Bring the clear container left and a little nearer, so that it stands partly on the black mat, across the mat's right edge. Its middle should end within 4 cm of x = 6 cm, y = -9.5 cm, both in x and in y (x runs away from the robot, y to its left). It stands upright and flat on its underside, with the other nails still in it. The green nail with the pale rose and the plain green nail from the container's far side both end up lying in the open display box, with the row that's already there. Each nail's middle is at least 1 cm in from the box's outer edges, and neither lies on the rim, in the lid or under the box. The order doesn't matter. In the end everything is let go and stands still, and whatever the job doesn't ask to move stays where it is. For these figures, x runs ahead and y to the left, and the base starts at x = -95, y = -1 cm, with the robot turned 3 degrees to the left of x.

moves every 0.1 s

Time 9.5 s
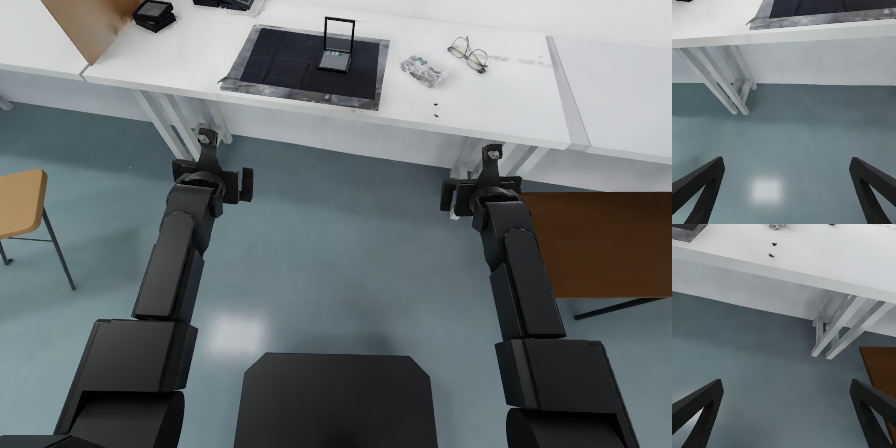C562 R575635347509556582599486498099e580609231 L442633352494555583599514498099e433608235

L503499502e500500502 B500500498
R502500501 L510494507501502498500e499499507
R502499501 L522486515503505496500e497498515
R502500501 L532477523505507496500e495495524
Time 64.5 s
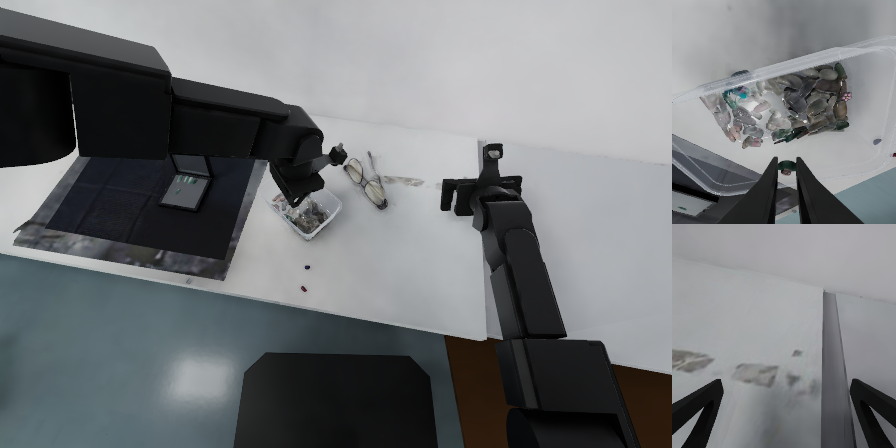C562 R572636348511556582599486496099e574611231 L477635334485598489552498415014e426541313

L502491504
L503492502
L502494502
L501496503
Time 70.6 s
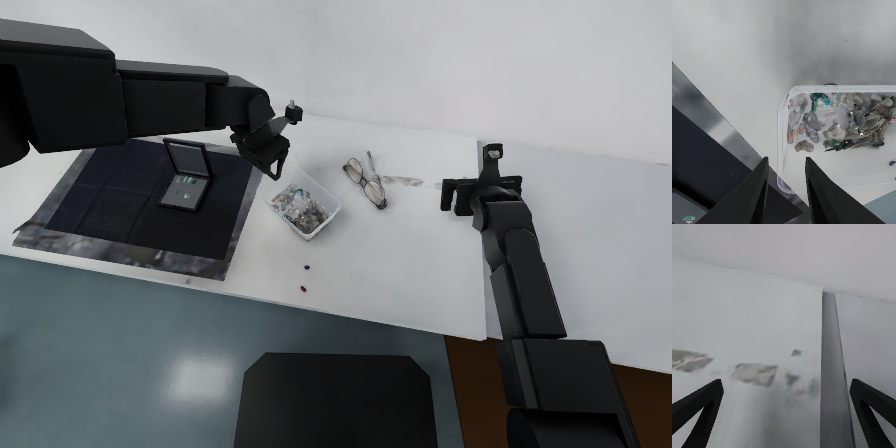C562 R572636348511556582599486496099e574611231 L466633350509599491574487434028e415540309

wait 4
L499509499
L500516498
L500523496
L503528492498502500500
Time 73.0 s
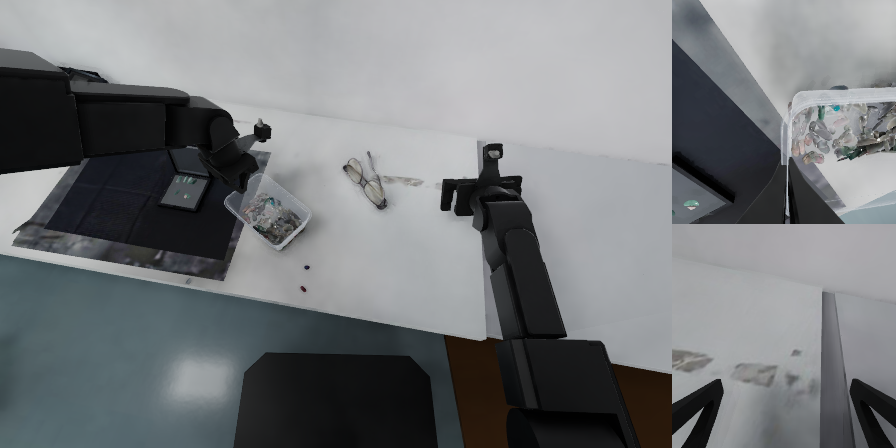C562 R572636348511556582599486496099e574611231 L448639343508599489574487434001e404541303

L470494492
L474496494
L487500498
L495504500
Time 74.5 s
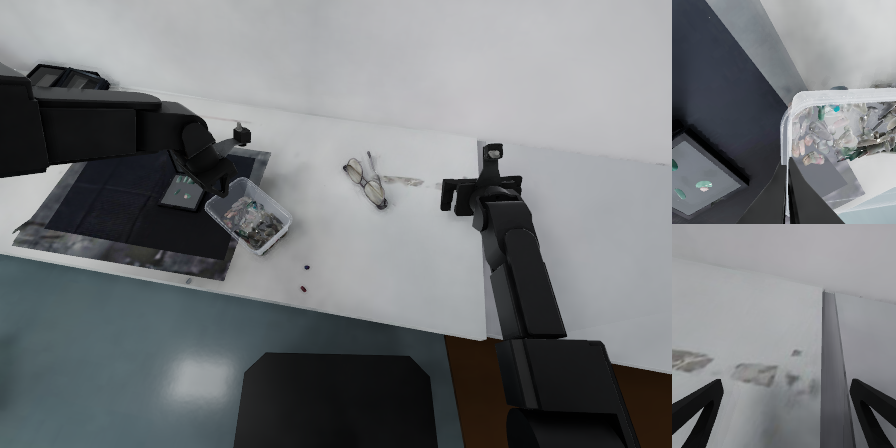C562 R572636348511556582599486496099e574611231 L440639341509599490573486433001e399540300

L500501500500500500529
L500501500500500500529
L499501500500500500523
L501497502501500499504
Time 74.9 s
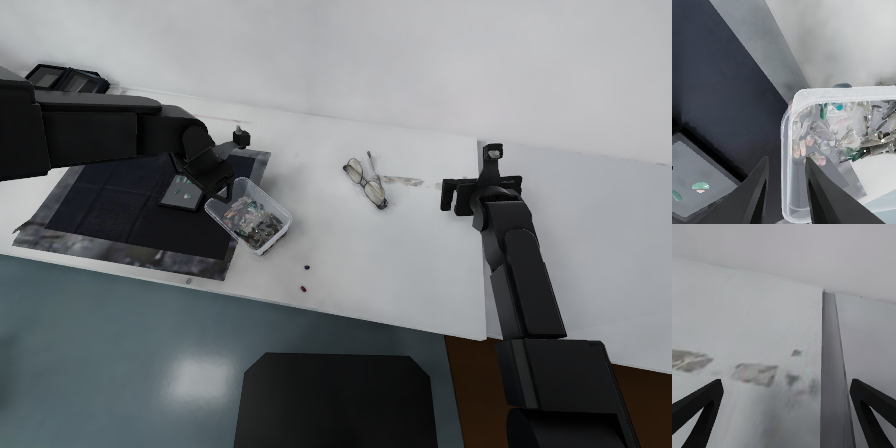C562 R572636348511556582599486496099e574611231 L439641340509599490574486434029e399540300

L502496503
L501496502
L501498501
L500491502
L498483502
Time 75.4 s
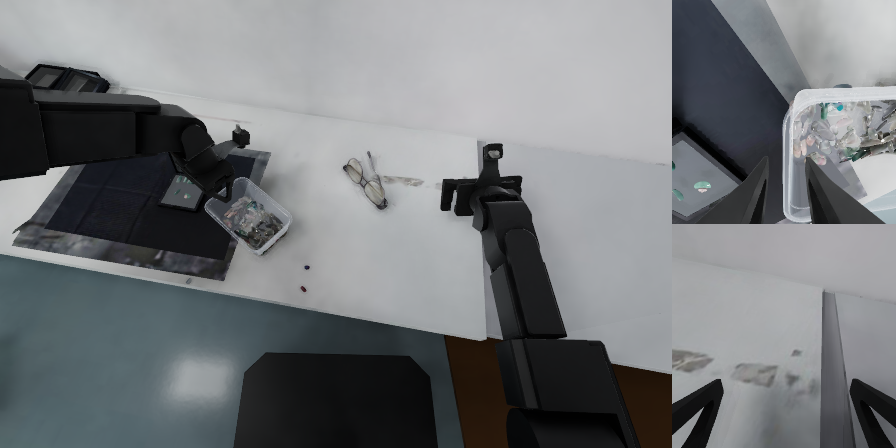C562 R572636348511556582599486496099e574611231 L439639340509599490574487434029e398539299

L498468501
L500459498
L502456489
L502458479
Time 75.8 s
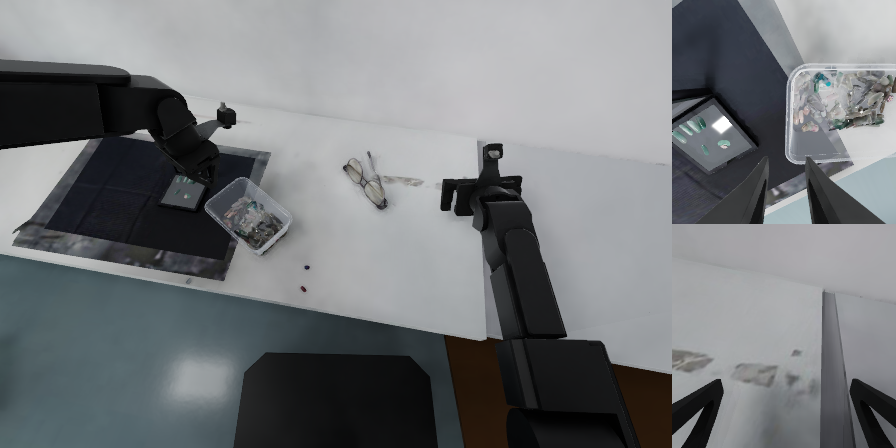C562 R572636348511556582599486496099e574611231 L436625339508599491575488435029e391531296

L504469477
L506477483
L507488492
L507494497
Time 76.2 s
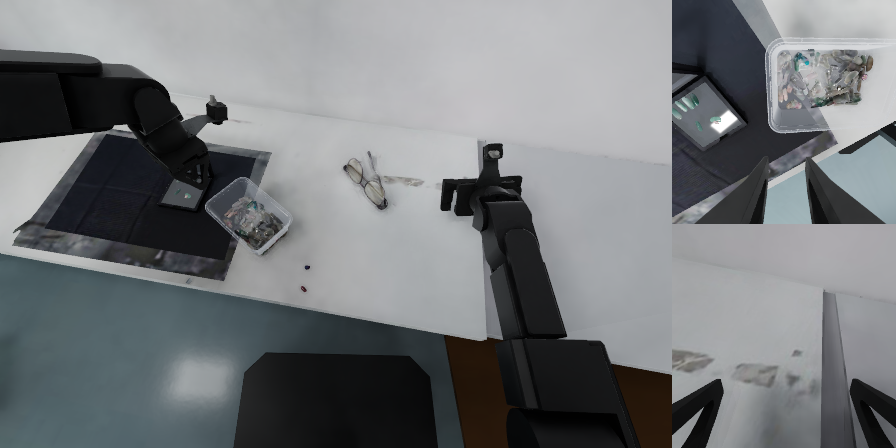C562 R572636348511556582599486496099e574611231 L436618334509599491574487434029e386527291

L503497499
L503498499
L503498499
L503498499
L502498500
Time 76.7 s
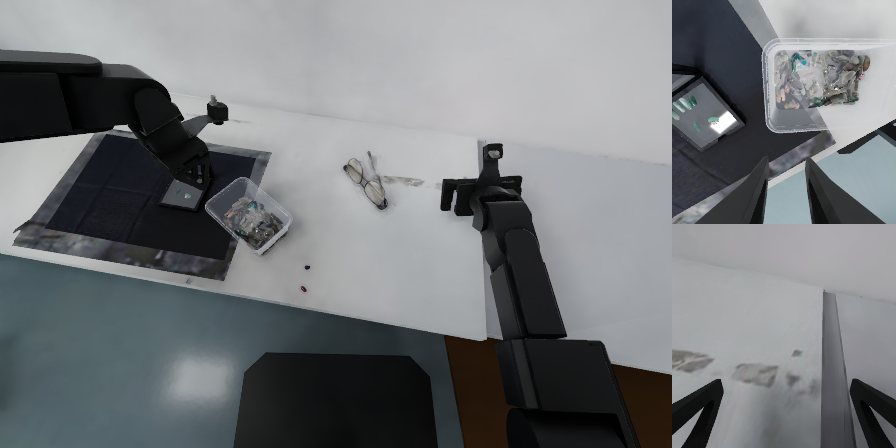C562 R572636348511556582599486496099e574611231 L437618333509599491574487434029e386527291

L501498501
hold
hold
hold
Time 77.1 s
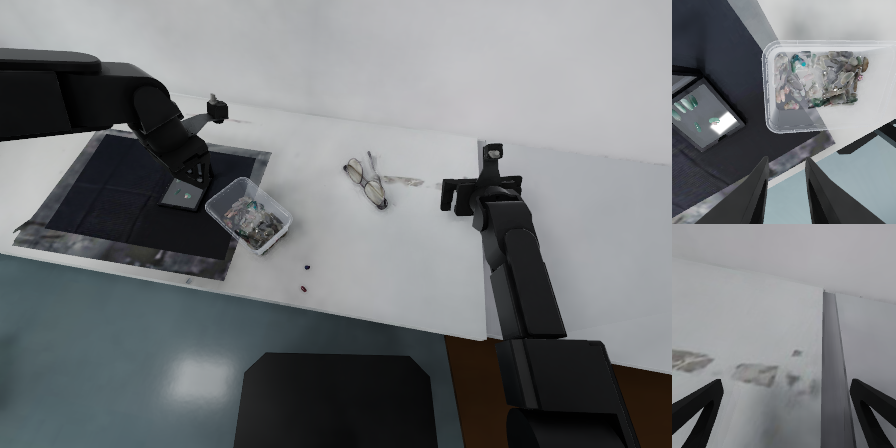C562 R572636348511556582599486496099e574611231 L437617333510599491574487434029e386527291

hold
hold
hold
hold
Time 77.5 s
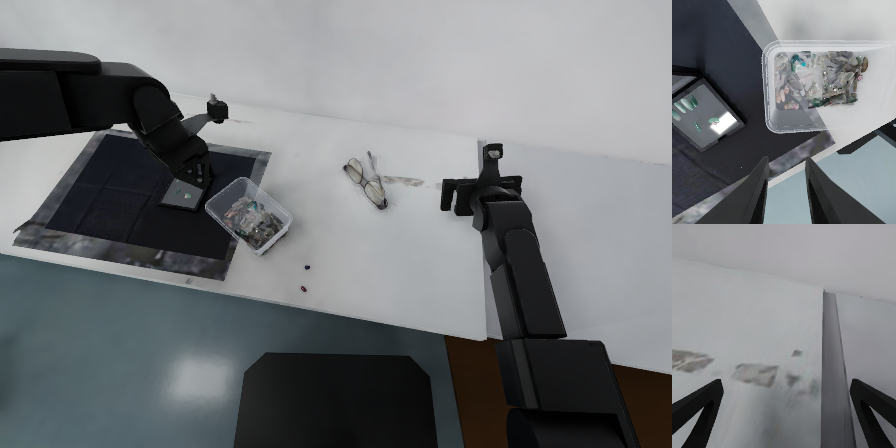C562 R572636348511556582599486496099e574611231 L437617333510599491574487434029e386527291

hold
hold
hold
hold
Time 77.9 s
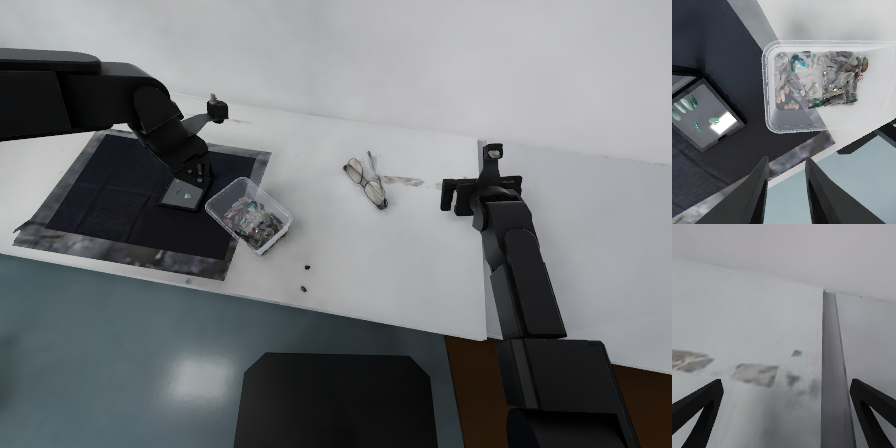C562 R572636348511556582599486496099e574611231 L437617333510599491574487434029e386527291

hold
hold
hold
hold
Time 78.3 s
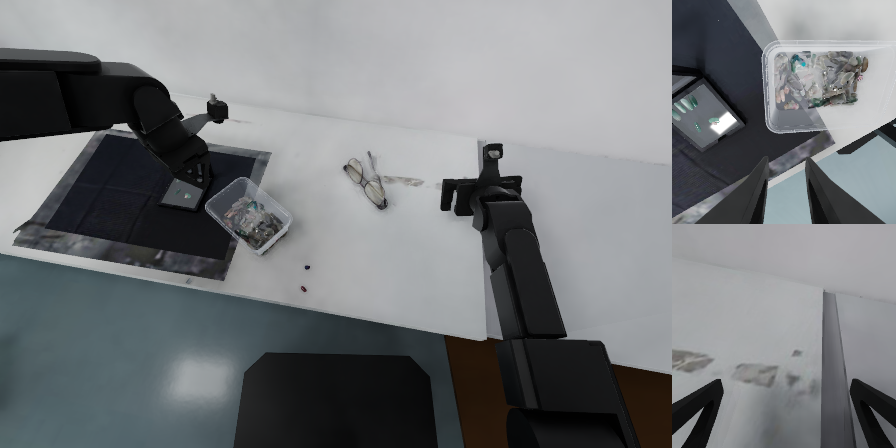C562 R572636348511556582599486496099e574611231 L437617333510599491574487434029e386527291

done
